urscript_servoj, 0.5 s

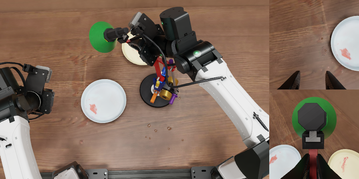R joints 28 98 92 -31 -26 -18, 394 47 303, 42 72 -55, 86 -50 1, 10. L joints 25 69 64 -60 16 35, 268 326 213, 48 -8 -87, -22 -97 -3, 31. Camera 36 40 917, 32 1 -95, -2 -100 -1
servoj([0.4926, 1.7141, 1.5982, -0.5476, -0.4496, -0.3199]) # right
rq_move(229) # right
servoj([0.4382, 1.2075, 1.1093, -1.0420, 0.2793, 0.6162]) # left
rq_move(171) # left

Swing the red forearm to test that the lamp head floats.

servoj([0.5267, 1.7652, 1.7074, -0.6724, -0.0029, 0.0189]) # right
rq_move(255) # right
rq_move(169) # left
